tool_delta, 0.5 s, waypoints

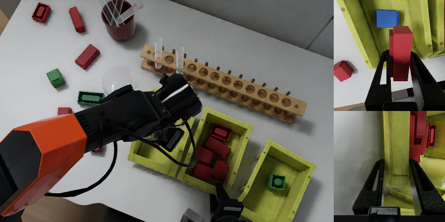R 111 893 66, -14 59 79, 25 -75 61, 27. L -11 803 191, 15 98 15, 81 -3 -59, 23. Camera 937, 0 96 28, 100 0 0

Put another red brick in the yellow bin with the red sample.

R500500500500500500487 L506623517504501475489
